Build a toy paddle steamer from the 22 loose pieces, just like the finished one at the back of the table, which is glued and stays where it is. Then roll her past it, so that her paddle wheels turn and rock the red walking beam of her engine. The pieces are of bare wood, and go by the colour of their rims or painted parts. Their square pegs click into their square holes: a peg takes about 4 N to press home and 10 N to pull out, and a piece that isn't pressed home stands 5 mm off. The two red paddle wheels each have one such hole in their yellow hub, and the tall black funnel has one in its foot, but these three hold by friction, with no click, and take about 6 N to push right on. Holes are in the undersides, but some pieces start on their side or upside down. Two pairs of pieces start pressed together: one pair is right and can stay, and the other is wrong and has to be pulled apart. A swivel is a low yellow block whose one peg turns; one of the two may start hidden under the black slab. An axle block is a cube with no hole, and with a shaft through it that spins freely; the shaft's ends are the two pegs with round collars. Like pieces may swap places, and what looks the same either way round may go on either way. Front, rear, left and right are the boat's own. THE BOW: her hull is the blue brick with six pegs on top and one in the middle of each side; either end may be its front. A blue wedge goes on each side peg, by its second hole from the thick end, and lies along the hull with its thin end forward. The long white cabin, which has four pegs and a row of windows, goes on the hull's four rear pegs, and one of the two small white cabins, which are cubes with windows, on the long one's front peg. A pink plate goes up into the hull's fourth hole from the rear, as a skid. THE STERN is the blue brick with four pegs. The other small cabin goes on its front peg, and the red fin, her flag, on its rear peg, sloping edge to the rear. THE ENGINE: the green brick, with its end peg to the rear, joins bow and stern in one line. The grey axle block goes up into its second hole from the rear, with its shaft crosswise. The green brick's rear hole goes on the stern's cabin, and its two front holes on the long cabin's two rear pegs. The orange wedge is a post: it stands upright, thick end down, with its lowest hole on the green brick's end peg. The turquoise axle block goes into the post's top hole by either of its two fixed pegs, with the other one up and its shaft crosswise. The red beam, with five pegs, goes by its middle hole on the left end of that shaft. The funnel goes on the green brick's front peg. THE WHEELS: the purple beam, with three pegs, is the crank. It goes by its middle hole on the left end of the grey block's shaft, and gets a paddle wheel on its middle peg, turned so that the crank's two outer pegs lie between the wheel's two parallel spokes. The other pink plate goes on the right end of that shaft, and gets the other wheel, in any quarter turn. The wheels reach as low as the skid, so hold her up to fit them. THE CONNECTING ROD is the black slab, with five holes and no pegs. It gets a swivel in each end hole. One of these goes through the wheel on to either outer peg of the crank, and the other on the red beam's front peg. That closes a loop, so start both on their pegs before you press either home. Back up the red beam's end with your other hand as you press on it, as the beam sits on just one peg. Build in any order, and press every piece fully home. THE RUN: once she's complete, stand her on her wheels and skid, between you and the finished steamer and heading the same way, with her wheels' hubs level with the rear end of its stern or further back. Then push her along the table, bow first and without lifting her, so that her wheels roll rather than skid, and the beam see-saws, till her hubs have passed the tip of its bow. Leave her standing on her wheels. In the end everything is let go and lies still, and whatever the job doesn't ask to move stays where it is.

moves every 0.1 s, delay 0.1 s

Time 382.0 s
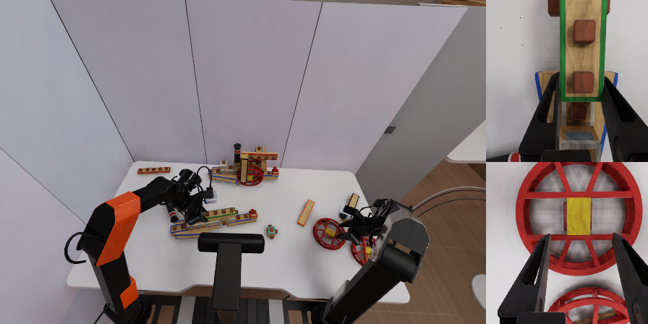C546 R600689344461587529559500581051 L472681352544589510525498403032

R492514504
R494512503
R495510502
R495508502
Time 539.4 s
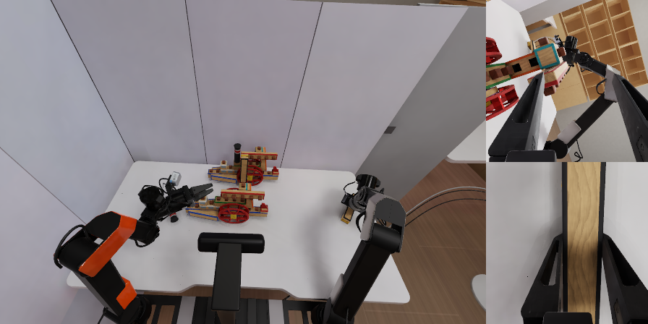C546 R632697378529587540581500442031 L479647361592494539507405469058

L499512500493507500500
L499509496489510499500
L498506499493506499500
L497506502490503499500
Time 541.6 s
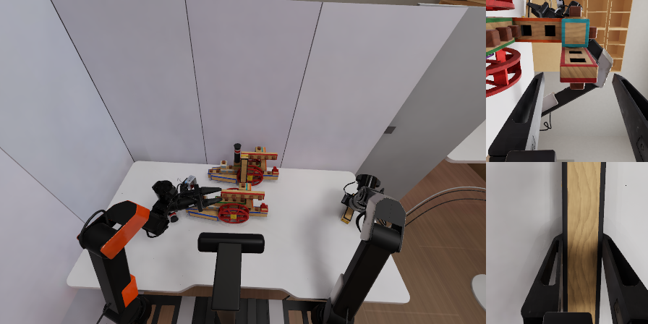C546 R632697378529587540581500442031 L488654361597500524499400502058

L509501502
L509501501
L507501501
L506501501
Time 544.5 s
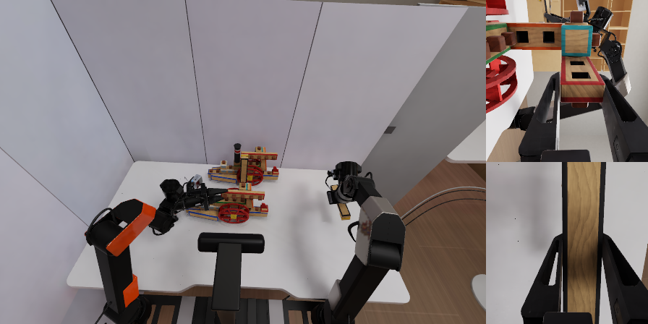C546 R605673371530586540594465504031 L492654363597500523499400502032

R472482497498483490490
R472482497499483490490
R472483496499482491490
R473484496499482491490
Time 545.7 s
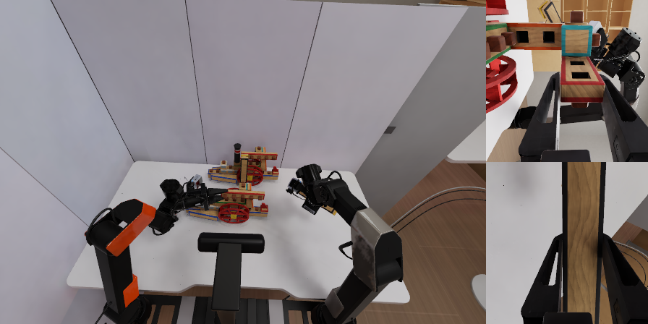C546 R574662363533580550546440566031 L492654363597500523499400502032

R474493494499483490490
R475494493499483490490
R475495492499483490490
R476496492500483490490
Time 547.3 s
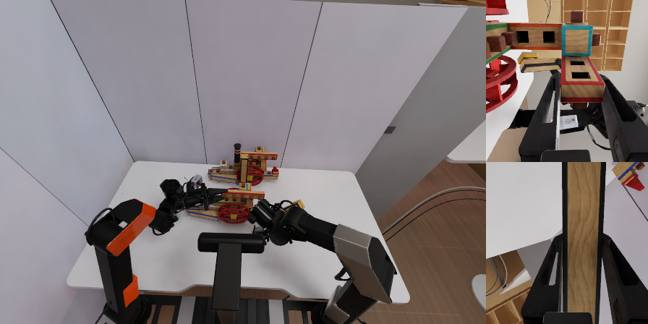C546 R540664348524566571440453564031 L492654363597500523499400502032

R472507493502484489490
R471507493502485489490
R468507494502485488490
R465507495502484488490
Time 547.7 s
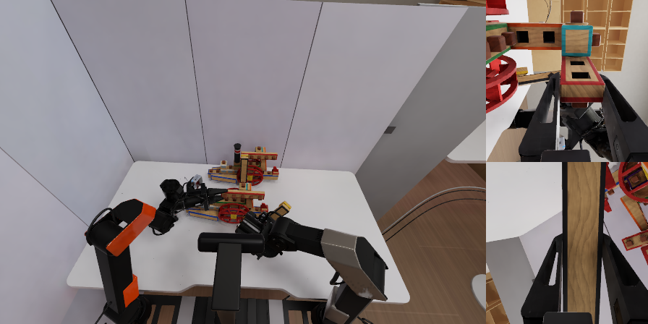C546 R532666345520562576422463550031 L492654363597500523499400502032

R461506498503484488490
R458505499503485489490
R471504500502492494490
R471504502502493495490
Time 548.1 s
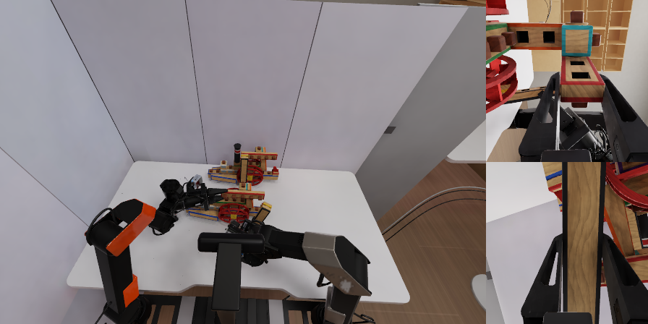C546 R519668344514557581408477532031 L492654363597500523499400502032

R465502504503490492490
R465501503503490493490
R465504504502491494490
R464503506503492494490
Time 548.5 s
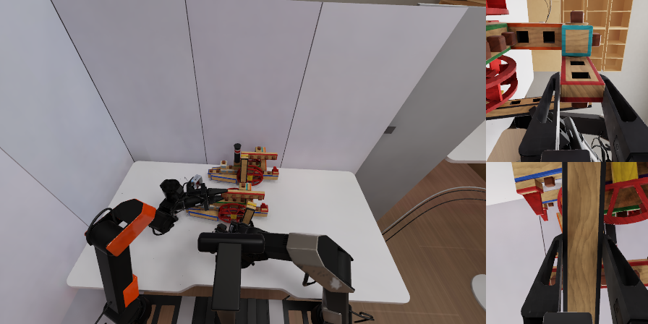C546 R507669345509554584402488518031 L492654363597500523499400502032

R464502506503493495490
R476503503502496497490
R481504504502496498490
R481503505502496497490
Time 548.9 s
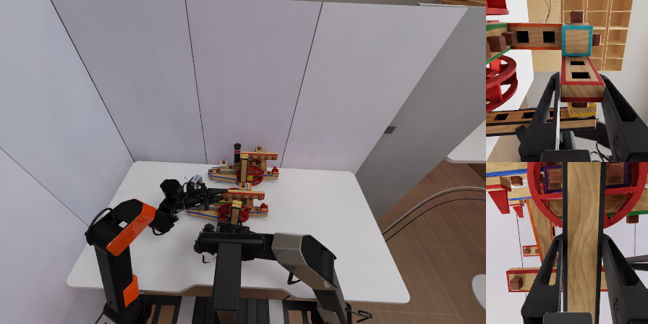C546 R498670346506552585401494511031 L492654363597500523499400502032

R481501505502497499490
R483501504501497499490
R486501504501498499490
R489500505
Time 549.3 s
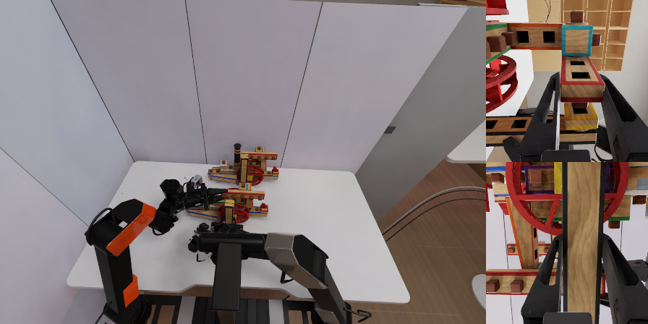C546 R493671348505550586400498507031 L492654363597500523499400502032

R491501506501499500490
R493501507
R493500508501499501490
R494499508
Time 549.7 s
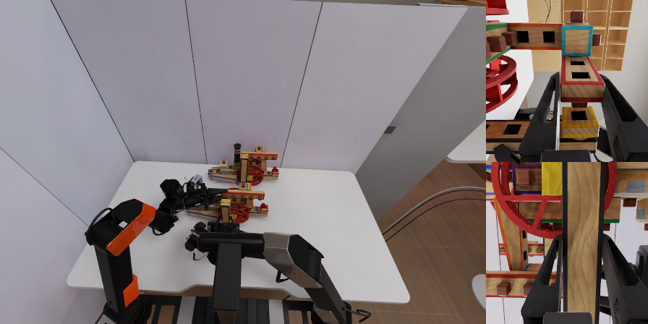C546 R490671349504550587400500504031 L492654363597500523499400502032

R496498505
R497498502
R497498502
R497498502
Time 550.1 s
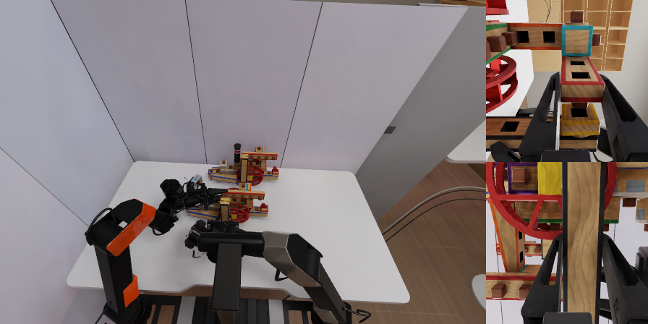C546 R490671350504549587400500504031 L492654363597500523499400502032

R497498502
R498499501
hold
hold
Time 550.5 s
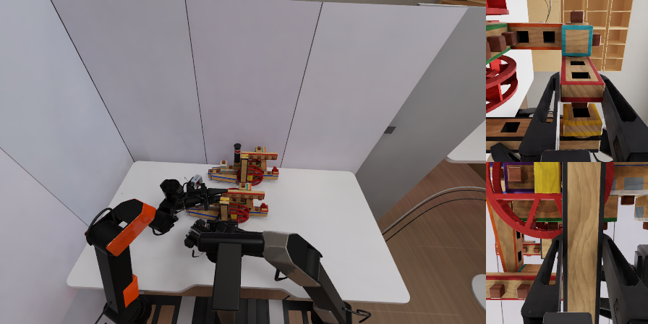C546 R489671350503549587400499504031 L492654363597500523499400502032

hold
L503498500500500502490
L505497500500500504490
L504497499500500503490
L502498499
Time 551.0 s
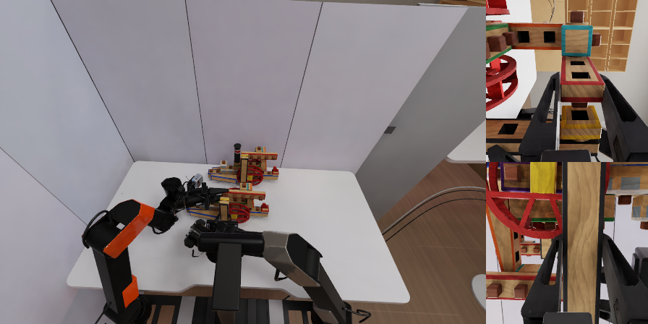C546 R489671350503549587400499504031 L493654363597503524503400502032

hold
hold
R503499501500499500490
R505498503
R506499504
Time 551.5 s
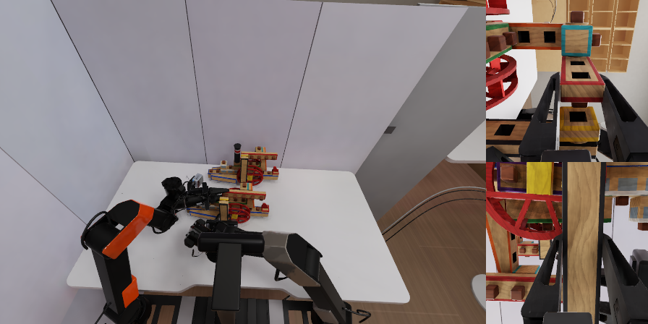C546 R489672351503549587400499503031 L493654363597503524503400502032

R503497504500500500490
R501498502
hold
hold
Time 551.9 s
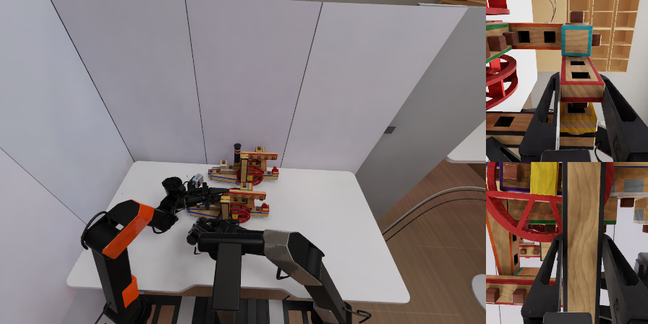C546 R490672352503550587400500503031 L493654363597503524503400502032

hold
R501497499
R502494497501500501490
R502495498
R502497500
hold
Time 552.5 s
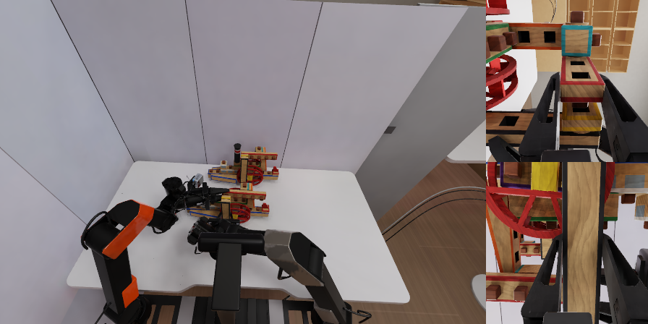C546 R490670352502549587400499503031 L493654363597503524503400502032

hold
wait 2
R500500499
R500502499 L500500500500500501490
R500502499
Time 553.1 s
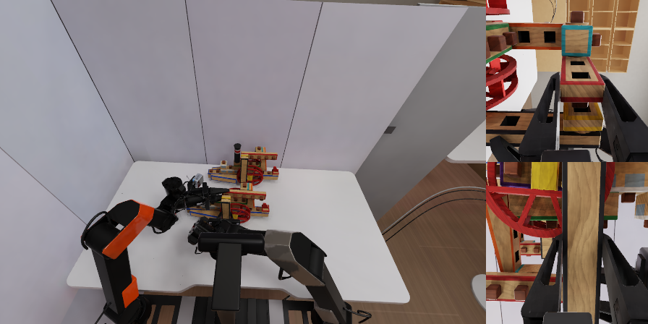C546 R490670352502549587400499503031 L493654363597503524503400502032

hold
hold
hold
R501499501500501499490
R502499503
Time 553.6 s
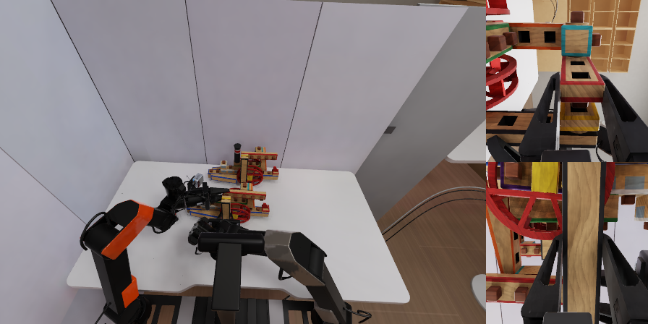C546 R491671352502549587400499503031 L493654363597504524504400502032

R501500504
R500502505
R500502505
R499501505
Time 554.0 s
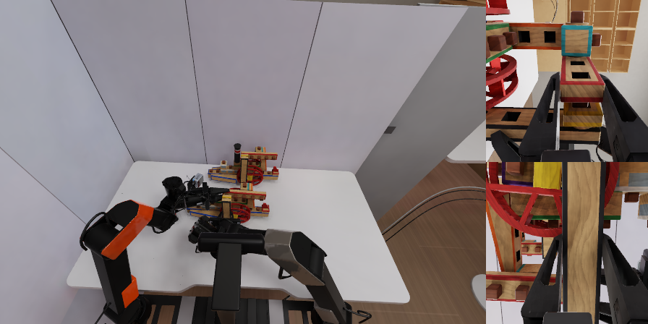C546 R491670353503549587400500503031 L493654363597504524504400502032

R500501505
R500501505
R500501504
R500501504
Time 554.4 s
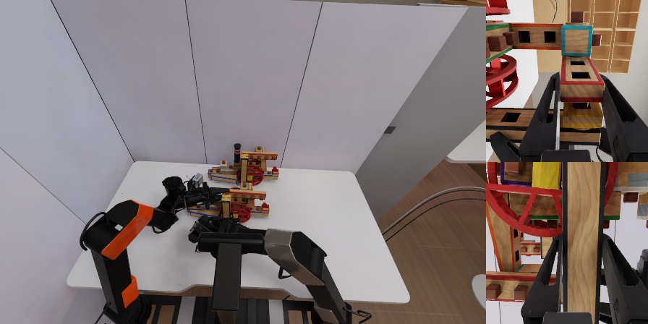C546 R491670353502549587400500503031 L493654363597504524504400502032

R500501504
R500501504
R501501504
R501500503
R502500503
R502500503
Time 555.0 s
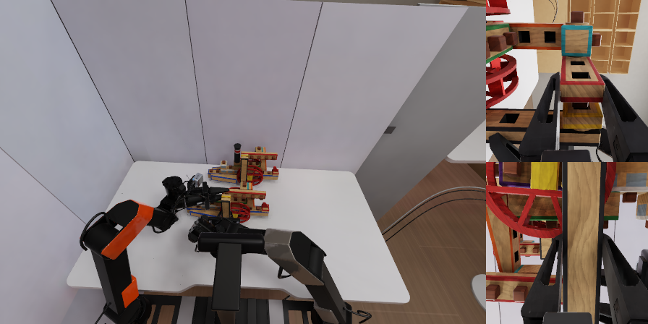C546 R490670353502549587400499503031 L493654363597504524504400502032

R502500502
R502500502
R502500502
R502500502
R502500502
R502500502
R503501501
R503502500
R503502502
R502500502
L499500502
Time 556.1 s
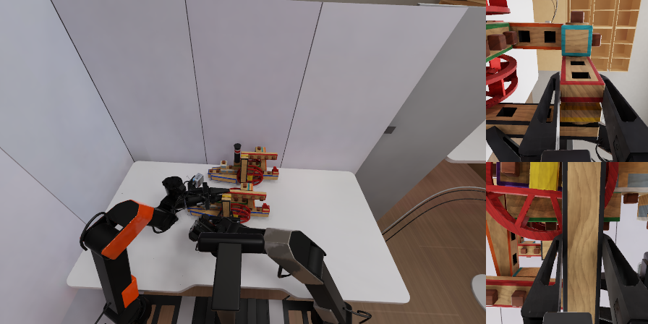C546 R491671354503549587400499504031 L494654363597504523504400502032

L499499502
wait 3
R502500502 L499501500499500500490
R502499504 L500502498
R503499506500501500490 L500504497499502501490
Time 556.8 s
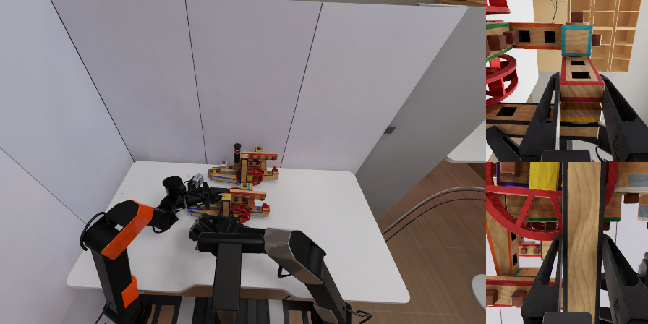C546 R491671354502549587400499503031 L493654363597504524504400502032

R503498507 L501505495498502501490
R504498509501503500490 L502506494497503501490
R505497511501504501490 L502507493497503501490
R506496512502504501490 L503508491497504501490
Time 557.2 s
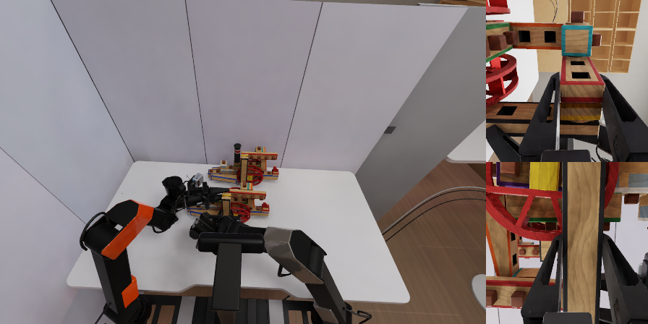C546 R491671355502550587400500503031 L493654363597504524504400502032

R507495513502504501490 L504510489496505501490
R507495513502504501490 L504511488496506501490
R507495512502504501490 L505512487495506502490
R507495511503504501490 L505512487495506502490
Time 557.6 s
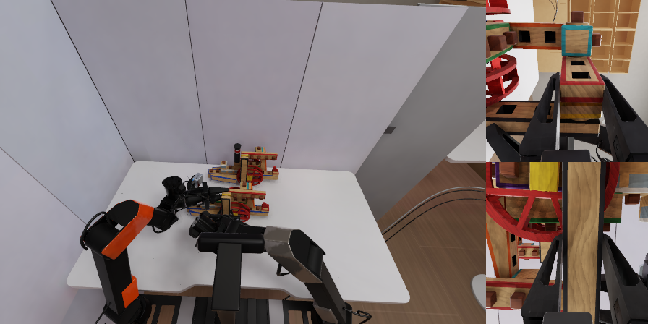C546 R490671356502550586400499503031 L493654363597504524504400501032

R507495510503504501490 L505511487495506502490
R507495510502504501490 L505511487495506501490
R507495510502504501490 L505511487495505501490
R507495510502504500490 L505511487495505502490
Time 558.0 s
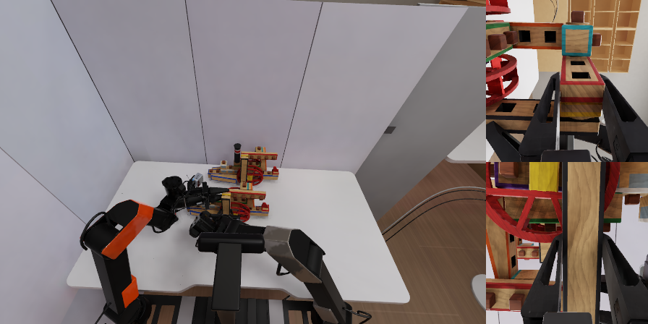C546 R490671356502550586400499503031 L493654363597504524504400501032

R507495510503504500490 L505511488495506502490
R507495510503504501490 L505511488495506502490
R507494510503504501490 L505511487495506502490
R507495510502504501490 L505511488495505501490
